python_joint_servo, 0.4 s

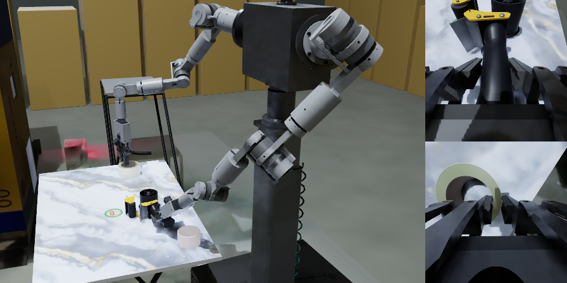R joints 100 -57 -66 -54 32 83 -35, 480 -698 52, -1 -1 -100, 25 -97 1, 15. L joints 47 105 23 -24 -51 -12 -22, 473 -141 25, 17 -75 -64, -97 -22 0, 44. Torso joints 133. Base. Camera 912 1364 908, -38 -86 -34, -92 40 0
right.servo_j([1.743, -0.999, -1.145, -0.948, 0.562, 1.446, -0.612])
right.gripper.move(0.015)
left.servo_j([0.812, 1.826, 0.399, -0.427, -0.887, -0.210, -0.387])
left.gripper.move(0.044)
torso.move(0.133)
base.move(0.000, 0.000, 0.000)

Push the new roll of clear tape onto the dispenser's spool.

right.servo_j([1.694, -0.997, -1.127, -1.157, 0.588, 1.570, -0.521])
right.gripper.move(0.000)
left.gripper.move(0.000)
